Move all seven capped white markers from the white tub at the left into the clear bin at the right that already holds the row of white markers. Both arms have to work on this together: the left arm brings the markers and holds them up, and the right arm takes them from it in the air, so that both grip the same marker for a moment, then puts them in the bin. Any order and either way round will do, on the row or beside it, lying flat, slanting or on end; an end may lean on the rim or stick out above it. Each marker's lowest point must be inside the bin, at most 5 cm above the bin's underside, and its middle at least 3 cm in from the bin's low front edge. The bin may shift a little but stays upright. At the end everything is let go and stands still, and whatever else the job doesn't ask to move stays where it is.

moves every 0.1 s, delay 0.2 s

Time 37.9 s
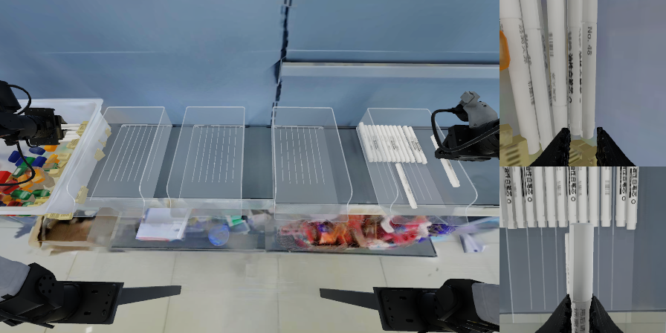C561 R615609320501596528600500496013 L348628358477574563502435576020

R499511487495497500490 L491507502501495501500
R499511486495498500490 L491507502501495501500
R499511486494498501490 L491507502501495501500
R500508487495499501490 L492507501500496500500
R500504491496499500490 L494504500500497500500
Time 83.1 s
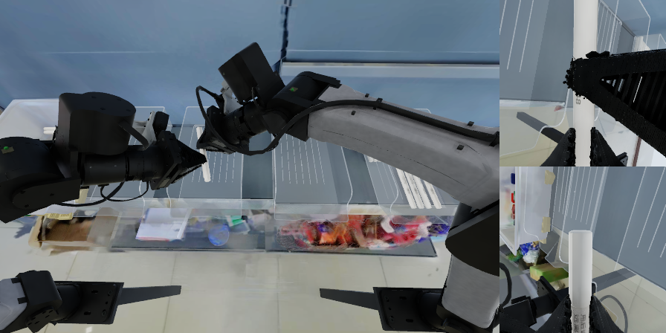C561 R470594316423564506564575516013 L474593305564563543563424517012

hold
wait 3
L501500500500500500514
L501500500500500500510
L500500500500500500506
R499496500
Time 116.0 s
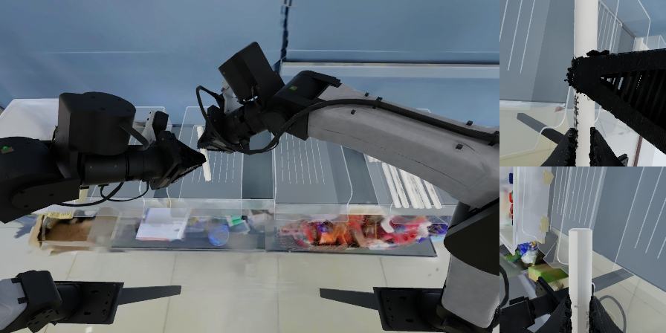C561 R470594316424564506564575516013 L473593306564564544564425517012

R501498500 L501500500500500499506
R501497499
R501497499
R501497499
R502497500
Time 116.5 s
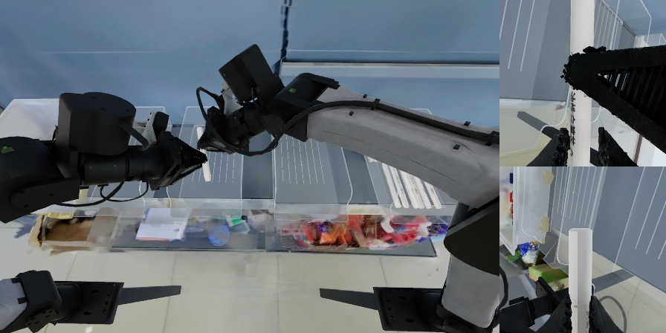C561 R470595316423564506564575516013 L474593305564564543564425517022

R509497499500501499490 L495496498
R516497499500501498490 L489492495
R531497499500502496490 L476484490500500503500
R541494500501503495490 L464481485498500506500
R559494504502504493490 L446483483496500513500
R572496506503505491490 L436483482494501517500
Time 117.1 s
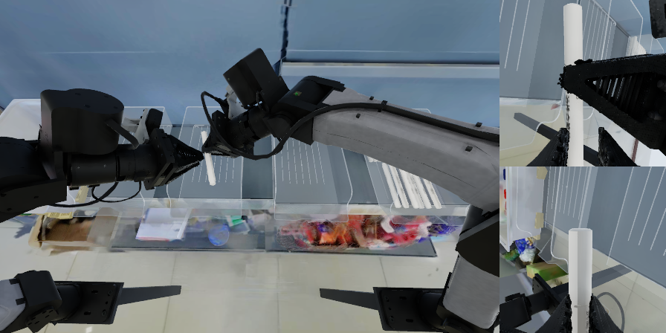C561 R474596314425566505566574515013 L471589304565562544562423516022

R581501504502505489490 L436489482493502519500
R585505501501505487490 L440498480491503521500
R585509499501504486490 L454507479490504519500
R586511497500504485490 L464511480490504516500
R586514495499503485490 L477510482492504511500
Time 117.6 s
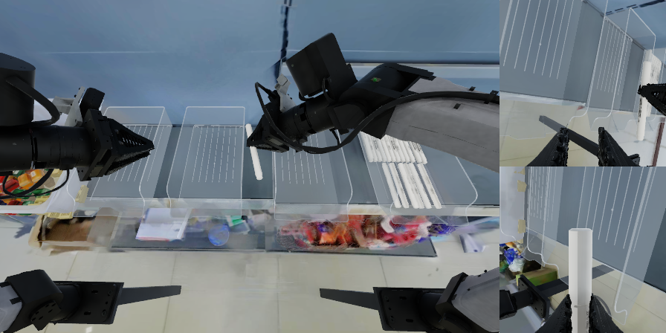C561 R501593317430570514571569511013 L450579303554571546572433519022

R587514494499503485490 L486508486494503507500
R587516493498502485490 L492505489496502505500
R586516491497502485490 L494503492497502503500
R585517489497501485490 L495501493497501503500
R585518486496501485490 L495501493497501502500
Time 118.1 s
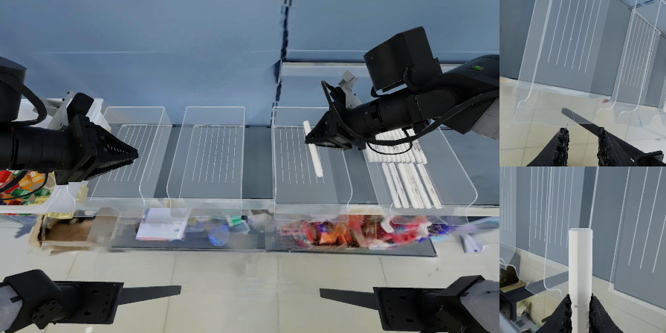C561 R537594320442578523581559506013 L444581300548578541579442520022

R584520485496500486490 L496500495
R583520484495500486490 L497501496
R581522484494499487490 L499501498
R579523483494498488490
R574525482494497490490
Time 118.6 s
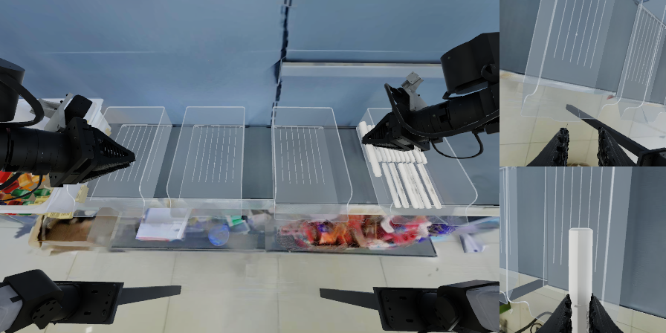C561 R567597321454584529588548500013 L443581298546580538580444521022

R570528482493497491490
R557530482492496493490
R545533484491495495490
R529533484490495498490
R519529485490495500490
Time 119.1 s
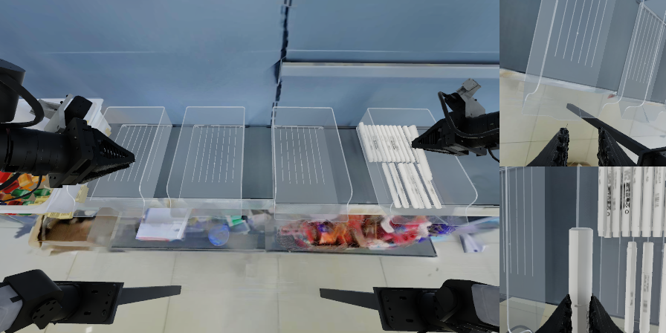C561 R598602322466588534593537497013 L443581298546580538580444521022

R509522487491496501490
R503517488492497501490
R500514488492498502490
R500513488492498502490
R500512489492499502490
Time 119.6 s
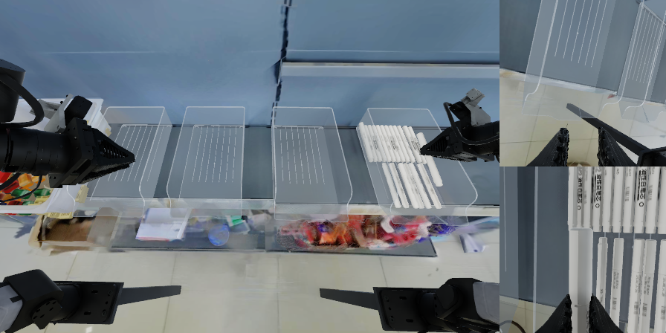C561 R603607320467589532594535500013 L443581298546580538580444521022

R500512489492499502490
R499511490492500502490
R499508491493500502490
R498505492495500501490
R499502494
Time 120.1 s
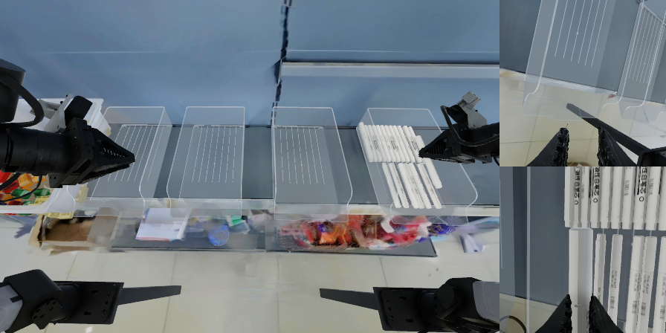C561 R603609319466590528593536499013 L443581298546580538580444521022

R500500497
hold
hold
hold
hold
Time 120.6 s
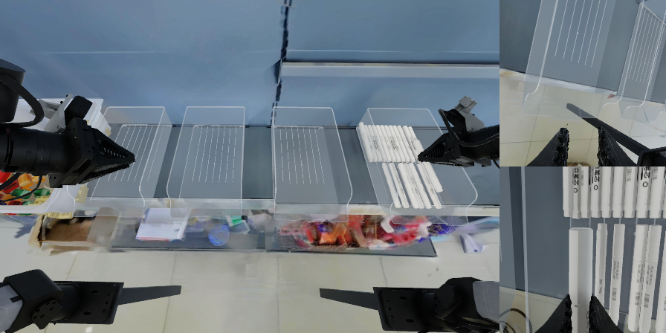C561 R603610318465590525593536498013 L443581298546580538580444521022

hold
R496509501
R492518501
R486531502
R484536509504501499490
R482539514506501499490
R483540518507502499490
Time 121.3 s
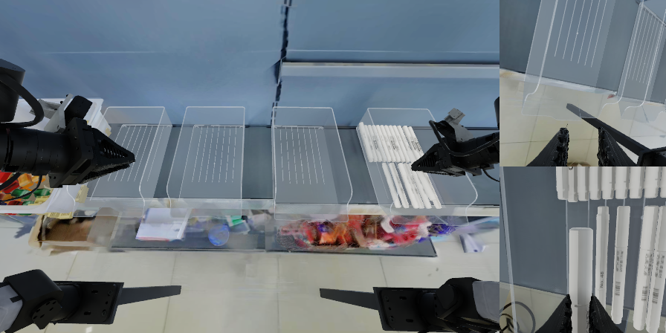C561 R600619313464591519593537497013 L443581298547580538580444521022

R486536520507503499490
R488532521507503498490
R491522521508503498490
R494515520508503499490
R497507518507503499490
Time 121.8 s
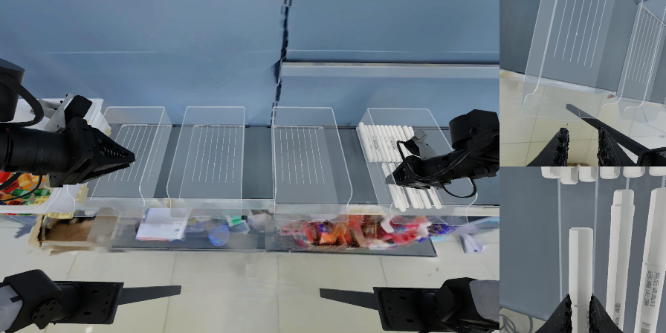C561 R594633313464591518593537498013 L443581298547580538580444521022

R498503516506502499490
R498501513505502499490
R497501511504501500490
R497501509504501500490
R497501509503501500490
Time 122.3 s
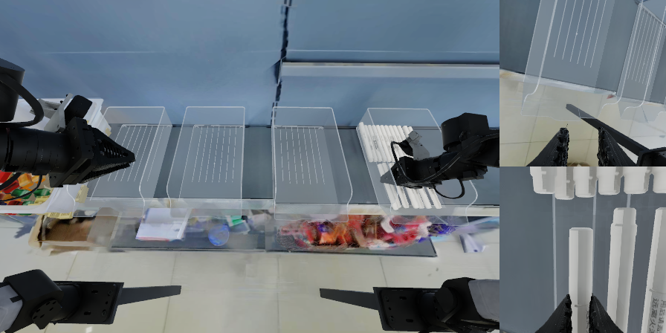C561 R593636316465591522593536498013 L443581298547580538580443521022

R497501507503501500490
R499500506
R500500503
hold
hold
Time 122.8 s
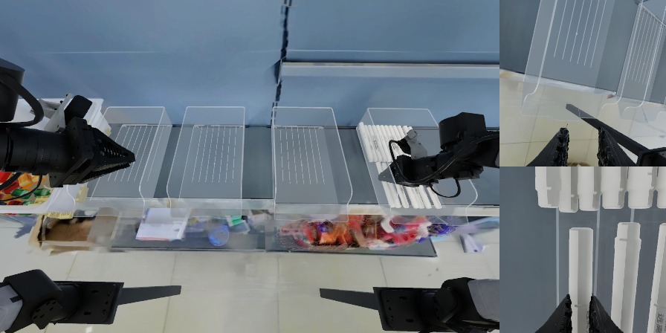C561 R593636318465590525593536498013 L443581298547580538580443521022

hold
hold
R500500499499500500514
R500500499500500500508
R500500499500500500506
hold
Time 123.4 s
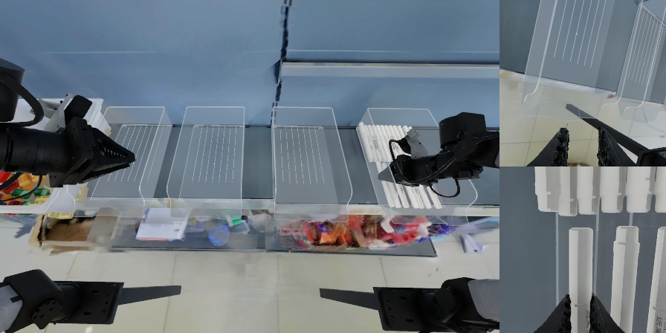C561 R593636318466590526593536498022 L443581298547580538580443521022

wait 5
R500494501
R500489500
R501476500
R503463501
R508443502
R512429502
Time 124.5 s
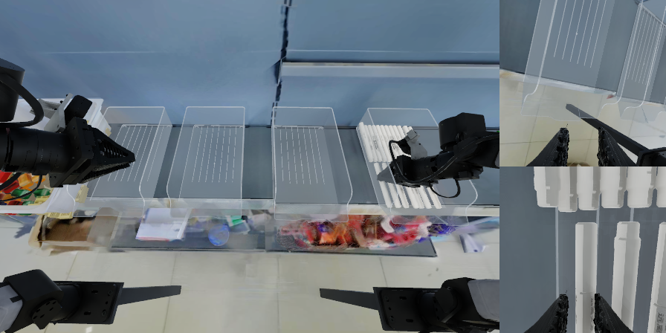C561 R593634317465591524593536497021 L443581298547580538580443521022

R517426497500499500516
R521429491498499500516
R519440485496498501509
R515449482495497502500
R509462481495496502500
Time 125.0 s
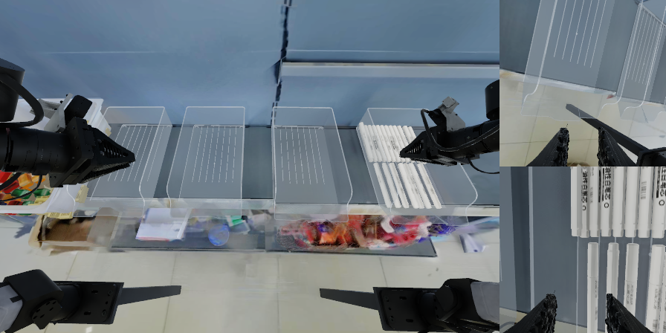C561 R599612323468590530594535497036 L443581298547580538580443521022

R505472483496496502500
R500484486496496503500
R498489489497497503500
R498491492498497503500
R498492495499497502500
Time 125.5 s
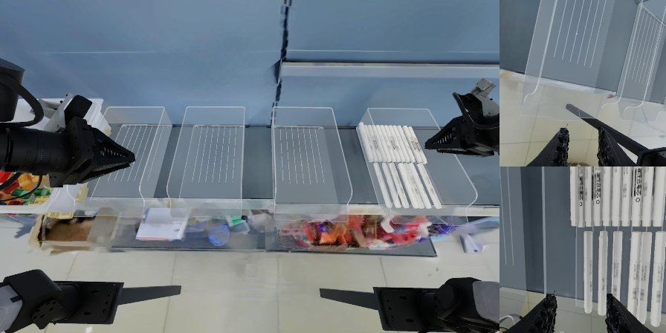C561 R604601320468591527594534497036 L443581298547580538580443521022

R498491497500498502500
R499491498
R499493498
R498496498
R498499498
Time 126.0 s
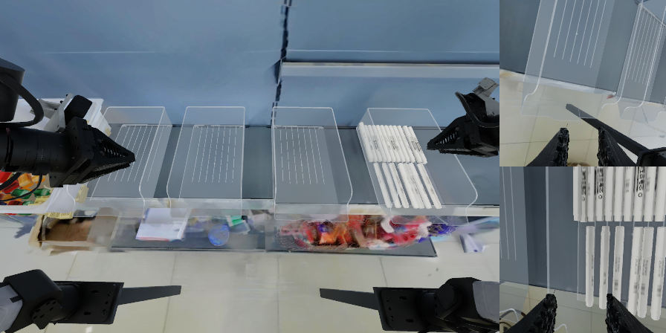C561 R604599319467591526594535497036 L443581298547580538580443521022

hold
hold
hold
hold
hold
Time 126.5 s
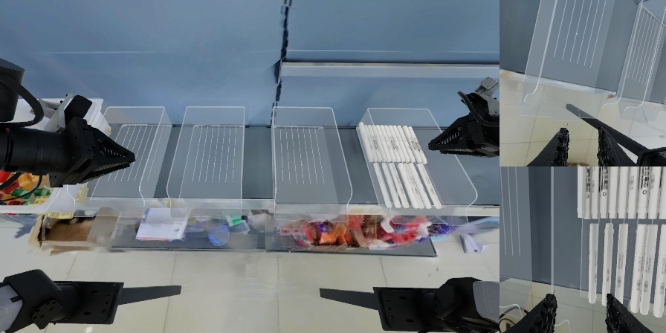C561 R603599318465590525593536498036 L443581298547580538580443521022

hold
hold
hold
hold
hold
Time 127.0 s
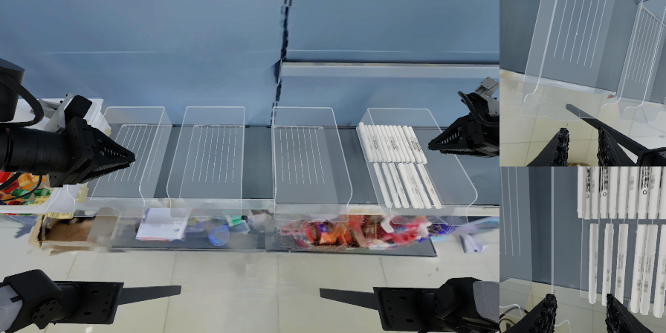C561 R603599318465590525593536498036 L443581298547580538580443521022

hold
hold
hold
hold
hold
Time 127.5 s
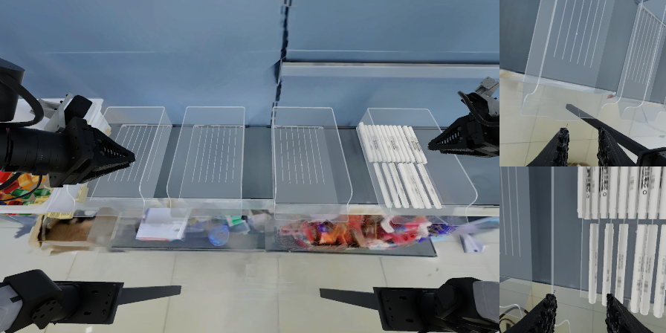C561 R603599318465590525593536498036 L443581298547580538580443521022

done
